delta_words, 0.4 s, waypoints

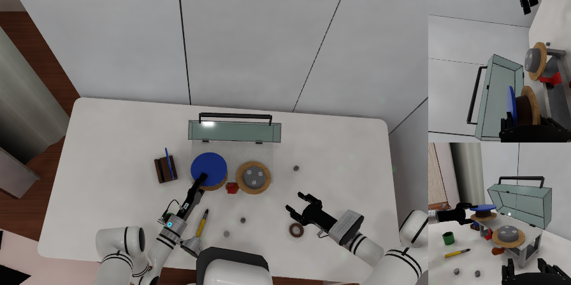R 258 1133 285, -64 43 64, 71 0 71, 50. L -23 1123 350, 50 1 87, 11 99 -7, 43. Camera 1284, 1 92 39, 100 -1 0

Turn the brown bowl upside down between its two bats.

R right 0 tipaway 0 open 1 L right 2 down 20 tipaway 4 tipleft 6 close 2
